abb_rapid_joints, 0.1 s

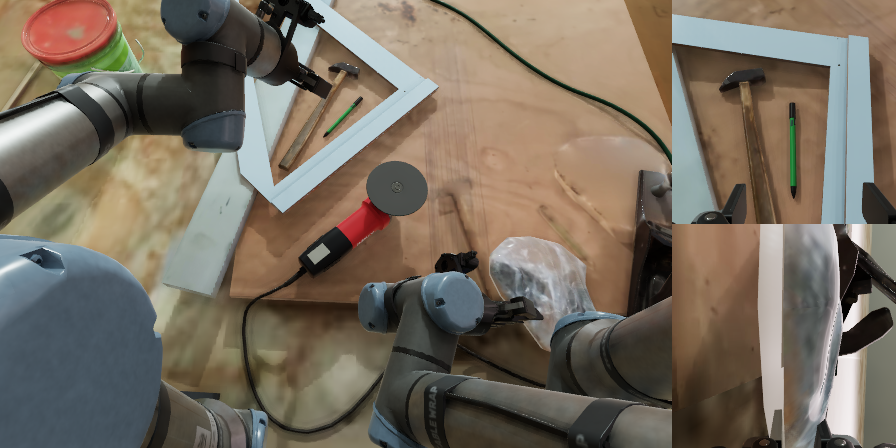R joints -17 -98 -144 -94 69 81, 236 -323 44, 8 -92 -38, 4 -38 93, 21. L joints -89 -100 -112 -28 70 30, 618 89 201, 47 -33 -82, -57 -82 0, 74. Camera 71 -3 752, 42 4 -91, 5 -100 -2
T_ROB_R: MoveAbsJ [-17.5,-98.0,-144.1,-94.1,68.9,80.8], vmax, fine, tool0;
T_ROB_R: g_MoveTo 21.4;
T_ROB_L: MoveAbsJ [-89.3,-99.9,-112.5,-28.3,70.4,30.1], vmax, fine, tool0;
T_ROB_L: g_MoveTo 74.2;

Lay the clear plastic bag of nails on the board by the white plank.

T_ROB_R: MoveAbsJ [-24.5,-91.4,-136.8,-106.6,62.5,77.5], vmax, fine, tool0;
T_ROB_R: g_MoveTo 0.0;
T_ROB_L: g_MoveTo 74.6;
